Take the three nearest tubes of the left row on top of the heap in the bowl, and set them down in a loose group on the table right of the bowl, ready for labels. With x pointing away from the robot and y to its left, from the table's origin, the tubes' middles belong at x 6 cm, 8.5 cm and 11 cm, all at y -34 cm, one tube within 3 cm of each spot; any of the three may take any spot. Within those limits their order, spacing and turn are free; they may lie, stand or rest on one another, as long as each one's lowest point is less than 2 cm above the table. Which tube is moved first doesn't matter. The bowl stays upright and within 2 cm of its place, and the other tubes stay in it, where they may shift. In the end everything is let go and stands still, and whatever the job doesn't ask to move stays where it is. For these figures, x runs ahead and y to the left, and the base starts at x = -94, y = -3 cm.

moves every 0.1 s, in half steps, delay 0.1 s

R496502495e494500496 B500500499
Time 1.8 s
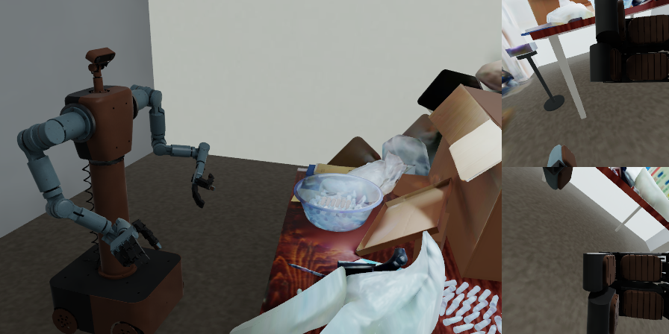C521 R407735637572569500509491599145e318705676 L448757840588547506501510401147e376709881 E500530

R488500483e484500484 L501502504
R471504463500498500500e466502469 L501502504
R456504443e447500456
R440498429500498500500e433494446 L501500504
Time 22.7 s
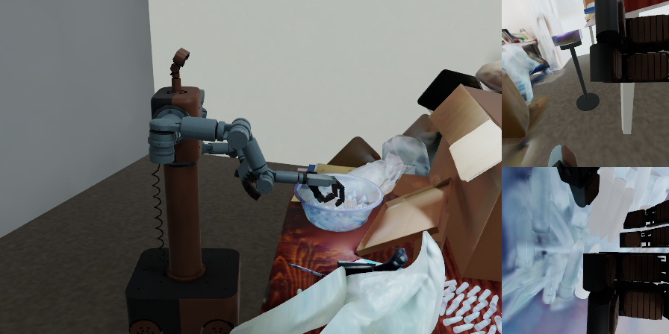C521 R578709699503600494413505549048e489628683 L510757867582547533532511406147e429709884 E500530

R498496500
R498492500
R498488500
R500480498
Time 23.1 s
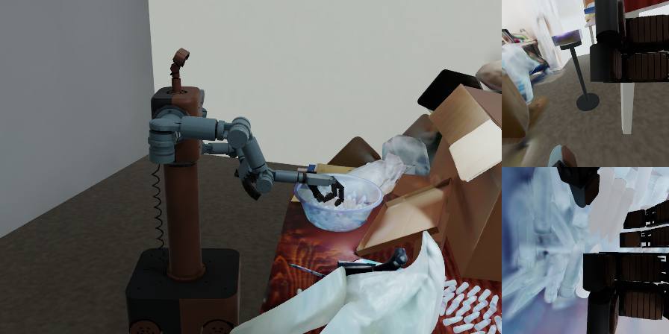C521 R577708699502600494413504548048e489626683 L510757867582547533532511406147e429709884 E500530

R504474494
R506472494
R504474494
R502480496
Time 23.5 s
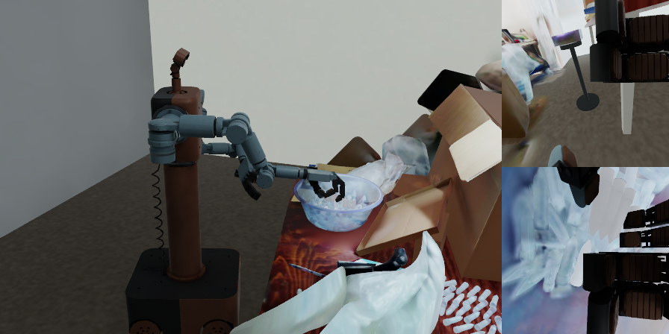C521 R578703698501600494413504549048e489622682 L510757867582547533532511406147e429709884 E500530

R502490498
hold
hold
hold
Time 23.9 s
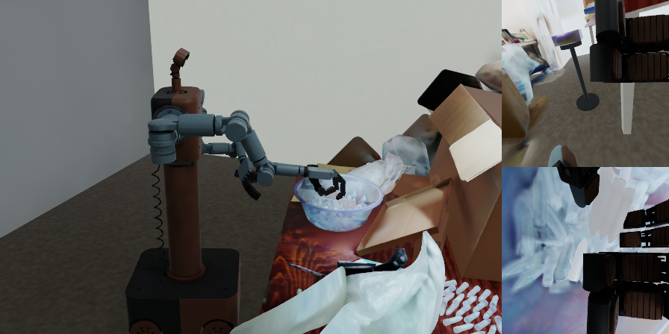C521 R578701698501600494413504549048e488619680 L510757867582547533532511406147e429709884 E500530

R502492484498500498500e498494492
R503468440494500496500e492472466
R499440386490502496500e481444436
R486420346490504496500e465424412
R462414328492506498500e447418399
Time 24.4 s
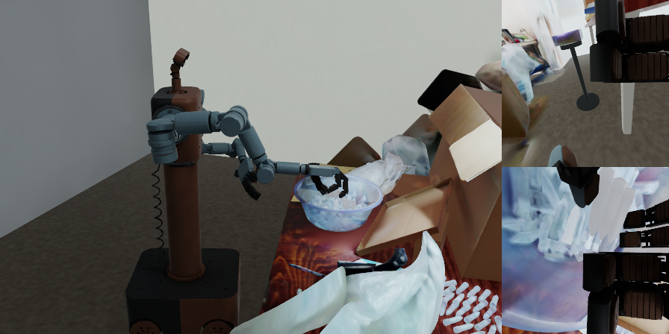C521 R577690677504599488413509548047e483610669 L510757867582547533532511406147e429709884 E500530

R440422333498506500500e431420395
R424438357506506502500e419434399
R419458389508506504500e419450409
R431472427510506502500e431468431
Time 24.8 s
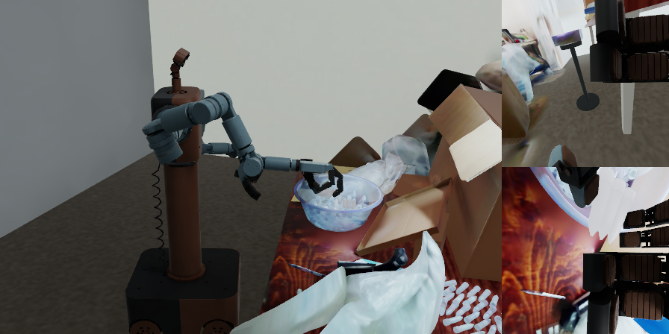C521 R564677649502599489414507551047e471597651 L510757867582547533532511406147e429709884 E500530

R458486463508504500500e457484461
R486494486e484496486
R498500496
hold
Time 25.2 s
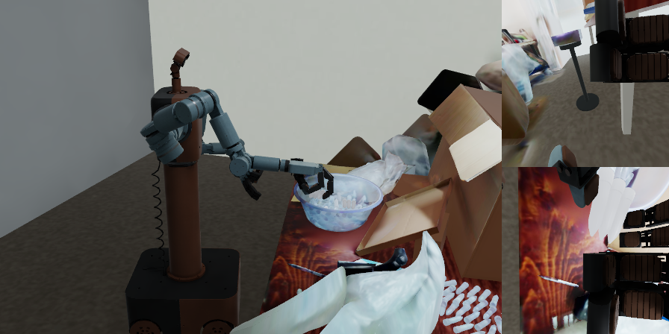C521 R555675641501600493416504554047e463593642 L511757867582547533532511406147e429709884 E500530

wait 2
R500512492e504508496
R504540472502502500500e520530490
R501576450502506500500e536558483
R491608432500506500500e542582477
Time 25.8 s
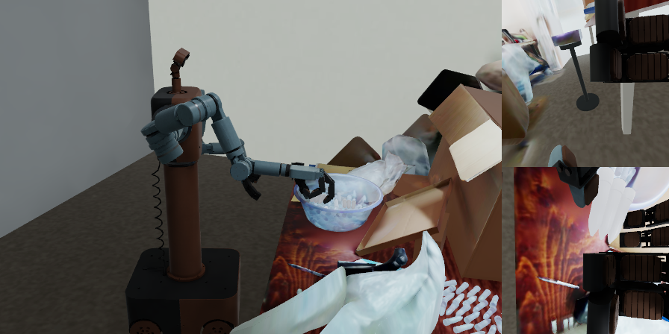C521 R556681637502600495416505554048e465598641 L511757867582547533532511406147e429709884 E500530

R477622426e540598473
R463624427e530600476
R455612437e520594478
R455590453496498504500e510574482
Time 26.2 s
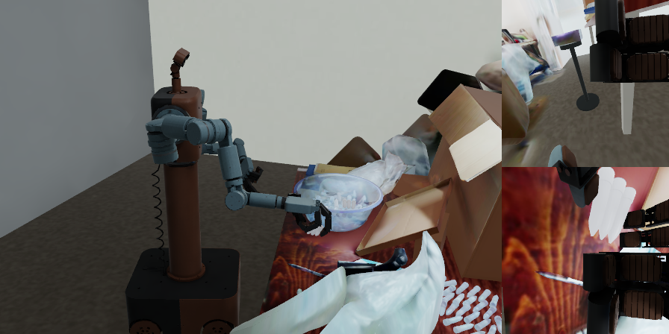C521 R551705623503600495417505556048e473617636 L511757867582547533532511406147e429709884 E500530

R470556472e502544488
R488522490e500518496
R498504498
hold
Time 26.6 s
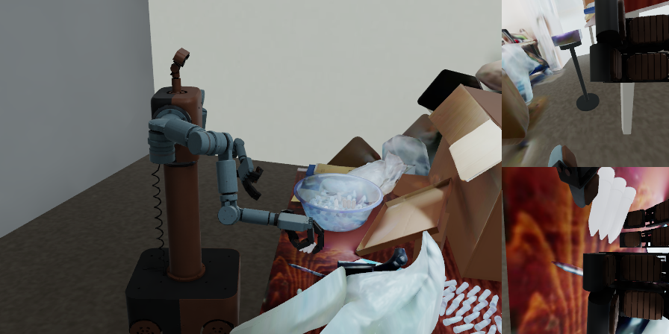C521 R546715617501600494417504555048e474626634 L511757867582547533532511406147e429709884 E500530

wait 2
R502512504500496500500
R502522506500494500500
R500524506500494500500
R502518506
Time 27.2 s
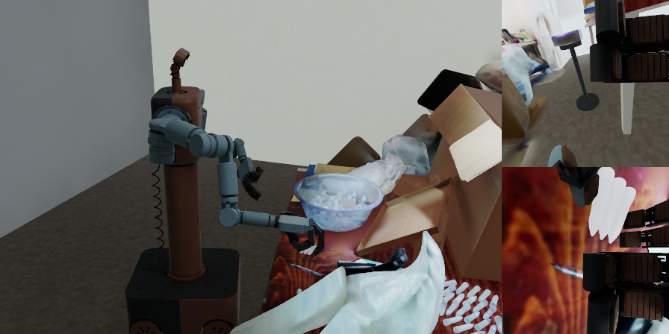C521 R546717618501600494415504553048e474629634 L511757867582547533532511406147e429709884 E500530

R500516502
R500516502
R500510500
R500506500
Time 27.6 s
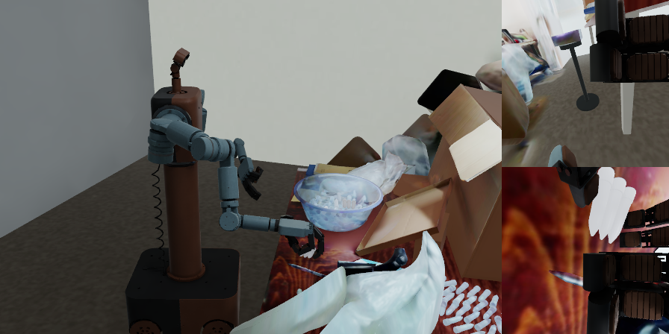C521 R546720619501600494415504552048e475632635 L511757867582547533532511406147e429709884 E500530

R500508500
R500506500500498500511
R500502500500498500511
R500500500500500500505
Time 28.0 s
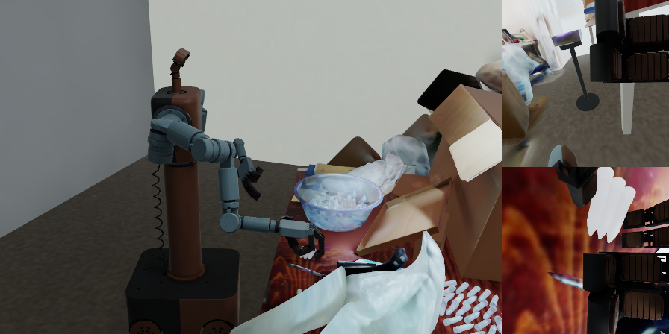C521 R547721619502600494414505551053e475633635 L511757867582547533532511406147e429709884 E500530

hold
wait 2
R500498500500500500509
R500496500500500500509
R500490500500500500505
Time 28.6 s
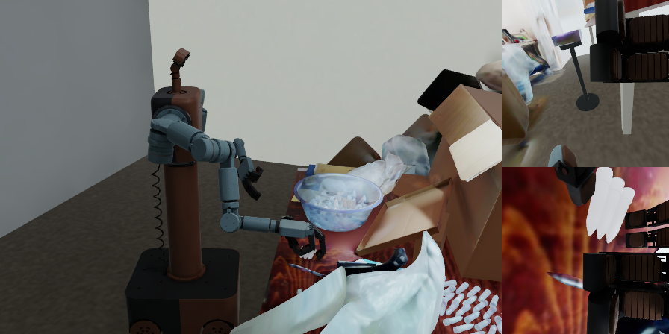C521 R547721619502600494414505551060e475633635 L511757867582547533532511406147e429709884 E500530

R500484500
R500476500
R500472500
R502472500
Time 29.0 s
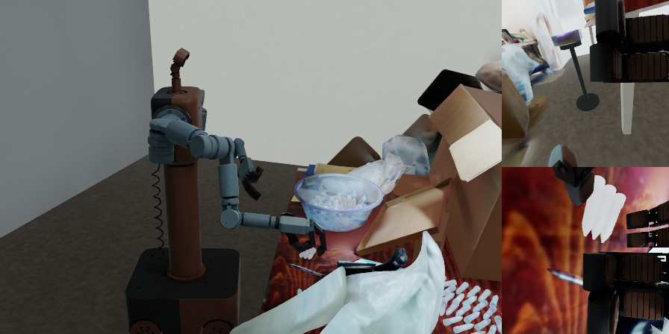C521 R547717619502600494414505551062e475630634 L511757867582547533532511406147e429709884 E500530

R500484500
R500496500
hold
hold
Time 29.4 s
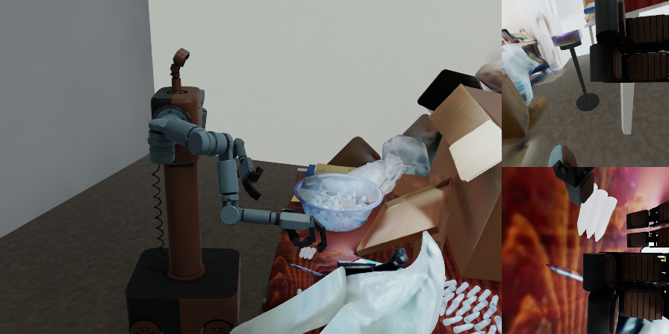C521 R547714619502600494414505551062e474626634 L511757867582547533532511406147e429709884 E500530

hold
R492494500498500502500e498490500
R476480502498496502500e492472498
R454460507498494502500e482454496
R432444505496494502500e472436494
R416436501e462430494
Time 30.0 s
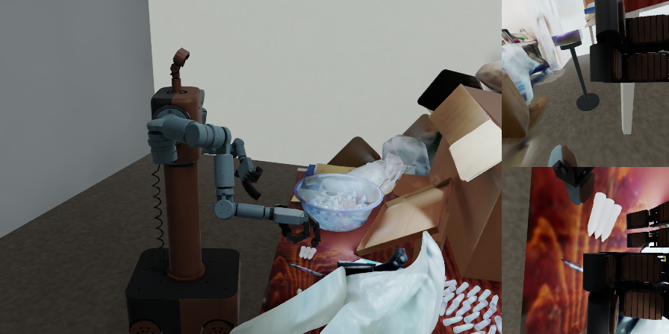C521 R537707620500600491412504547062e470617633 L510757867582547533532511406147e429709884 E500530

R410430499e454430493
R412432501502504498500e450434493
R422440503504506496500e450446493
R438452505504506496500e458458495
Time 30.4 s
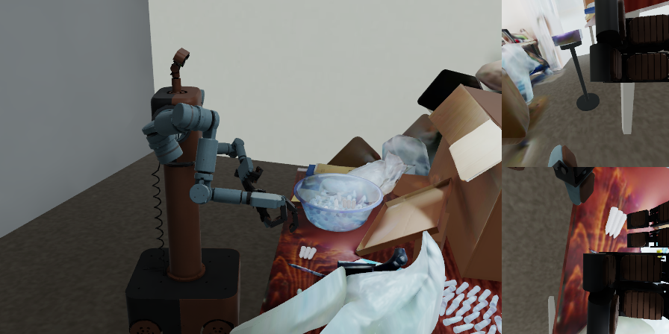C521 R520695620500600492413504548063e462606632 L510757867582547533532511406147e429709884 E500530

R464470502502506498500e474476496
R488488502e490490500
hold
hold
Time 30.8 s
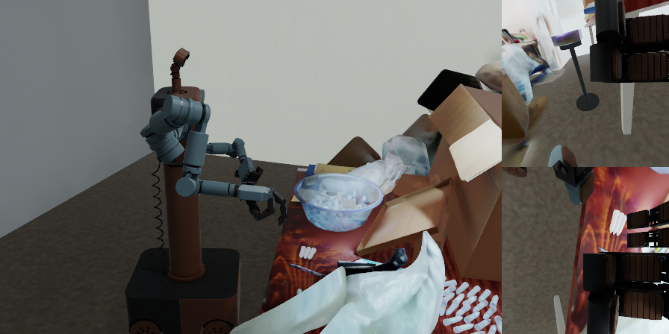C521 R513689621501600493414505552063e457600631 L511757867582547533532511406147e429709884 E500530

hold
hold
hold
hold
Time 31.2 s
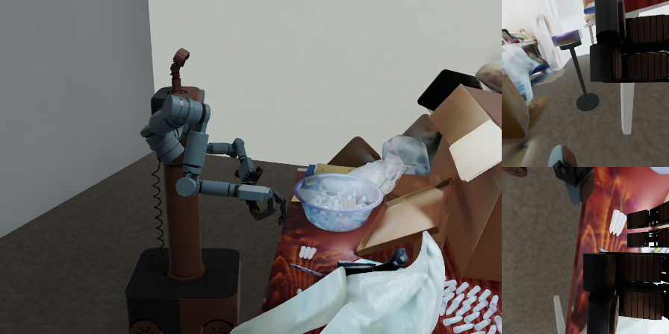C521 R513689621501600493414505552063e457600631 L511757867582547533532511406147e429709884 E500530

hold
hold
hold
hold
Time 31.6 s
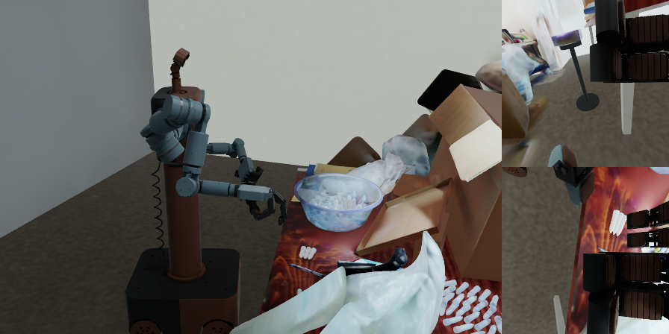C521 R513689621501600493414505552063e457600631 L511757867582547533532511406147e429709884 E500530

hold
hold
hold
hold
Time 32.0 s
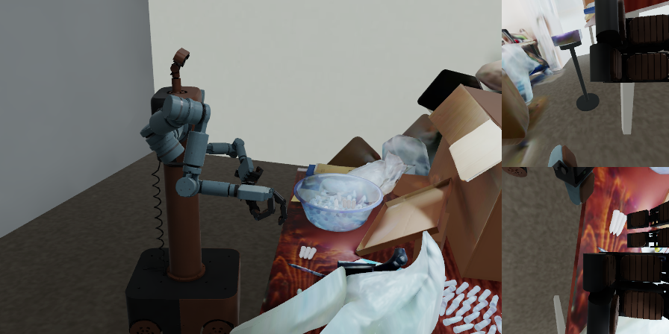C521 R513689621501600493414505552063e457600631 L511757867582547533532511406147e429709884 E500530

done
